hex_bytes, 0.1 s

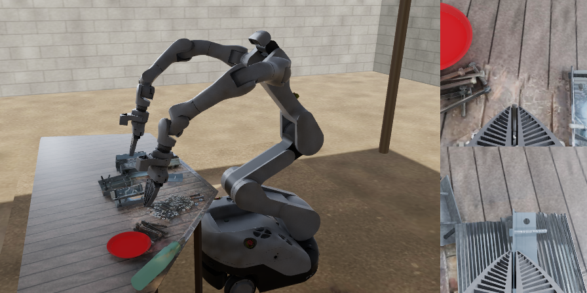R -462 766 1989, -25 96 -7, -27 0 96, 2. L -299 795 1494, -31 95 -9, -56 -10 83, 6. Base. Camera 854, 0 34 94, 100 0 0

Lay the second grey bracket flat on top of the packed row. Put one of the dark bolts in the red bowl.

800800800800800800FFF92F709874812869749FFF800800800
